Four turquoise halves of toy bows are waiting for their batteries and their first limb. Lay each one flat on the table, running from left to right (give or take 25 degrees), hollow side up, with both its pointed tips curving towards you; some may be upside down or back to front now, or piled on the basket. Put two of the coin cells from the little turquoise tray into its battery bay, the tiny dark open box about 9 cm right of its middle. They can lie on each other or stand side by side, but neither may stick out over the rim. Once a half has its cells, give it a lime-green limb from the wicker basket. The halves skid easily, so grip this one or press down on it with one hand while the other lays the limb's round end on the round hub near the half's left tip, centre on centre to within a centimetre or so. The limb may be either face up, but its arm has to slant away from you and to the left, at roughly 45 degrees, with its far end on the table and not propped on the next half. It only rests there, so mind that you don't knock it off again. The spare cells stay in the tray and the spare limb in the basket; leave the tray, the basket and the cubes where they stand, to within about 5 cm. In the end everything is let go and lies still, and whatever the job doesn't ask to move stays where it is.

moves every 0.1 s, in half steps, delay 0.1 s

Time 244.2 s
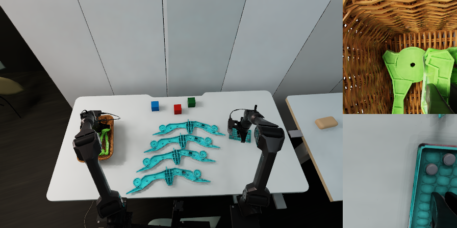C556 R602771392500600500518500598009 L383766397488598514599511510015

R440452493 L503416486
R430464493 L503420484
R419478486 L519442475496494496490
R417486484 L536462466496486494490
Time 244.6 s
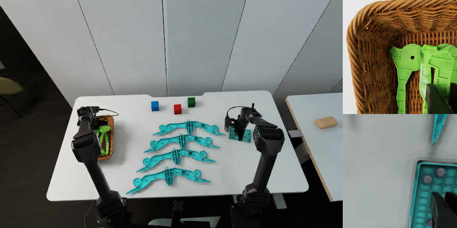C556 R594765392500600501518499598009 L383754397487598514599512510015

R411490484 L550474460496482492490
R432490489 L544484468496484492490
R435490487 L550492466496480492490
R431490483 L556496461496476492490
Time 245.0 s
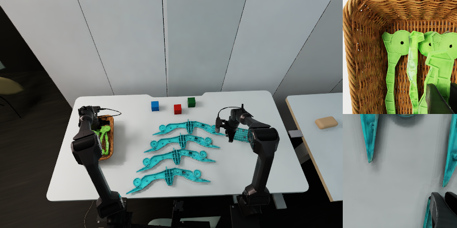C556 R581765389499600500518500598009 L389750393488599513598509516015

R421490478500500500492 L568498453494472490490
R437492485 L552496466498478494490
R437490481 L550498464498478494490
R431490475 L552498456498476494490
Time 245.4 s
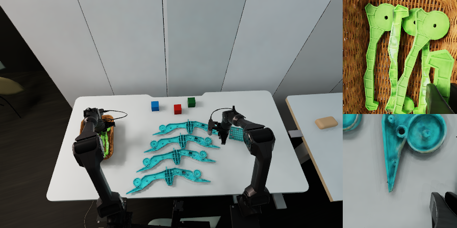C556 R570765385499600498517502598009 L398750387491599509596506528015

R419490470 L561500449498472494490
R437490479 L546500460498478494490
R439490477 L544502458498478496490
R435490471 L544502452498476496490
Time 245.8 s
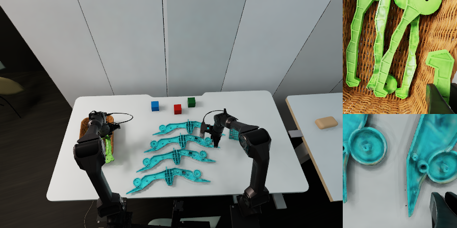C556 R559765380499600498518503598009 L407750380493600507592504539015

R426490462 L553504440496472496490
R441490471 L540502454496478496490
R443490469 L536504452496478496490
R442490463 L539504446498478498490
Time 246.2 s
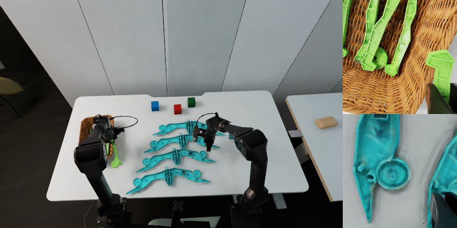C556 R550764375499600498518503598009 L413750373494600504587503549015

R432490455 L545506434496474496490
R446490465 L536506450496480498490
R448490461 L533506448496478498490
R446490455 L533508442496476498490
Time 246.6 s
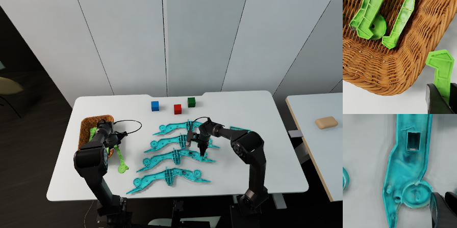C556 R540764367500600498518502598009 L420751364495600502581503559015

R439490445 L537508432496474498490
R452492458 L527506445496480500490
R454492456 L522508449498480500490
R452490450 L518512449498478500490
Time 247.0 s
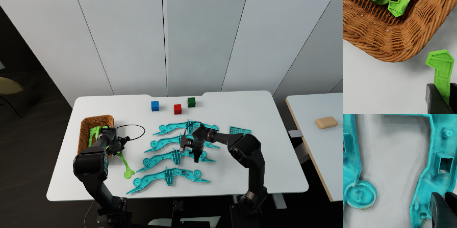C556 R532764359500600498518502598009 L425752355496600499573504568015

R445490437504500502492 L521516441498474500490
R456490452 L514512453498480500490
R460490450 L506516464500480500490
R461490444 L497522472502480500490
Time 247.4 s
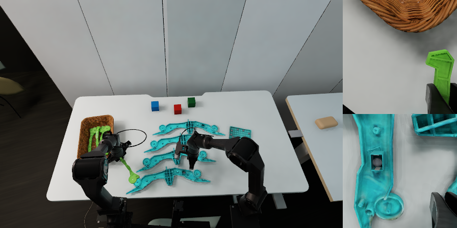C556 R525764350500600498518502598009 L428754348496600498565504576015

R459490438 L495526474502478500490
R466492450 L495522478502482500490
R470496461 L489524487502484500490
R473498469 L484528493502488500490
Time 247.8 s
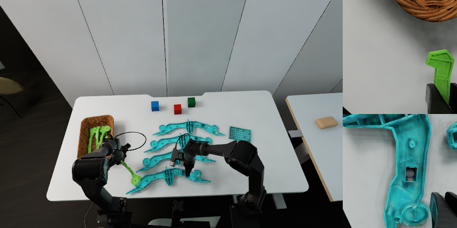C556 R520763341500600498518502598009 L428757346496600500558502581015

R475500473 L482532495502488500490
R479502477 L484532493500490500490
R487502483 L488524491498492500490
R490508490 L490522490498494500490
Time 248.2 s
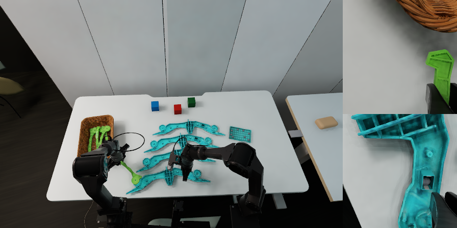C556 R516763336500600499518501598009 L426761347496600503555499584015

R492512494 L495522486496496500490
R492516496 L495526486496496500490
R492518496 L497526486496496500490
R490520496 L497526486496496500490
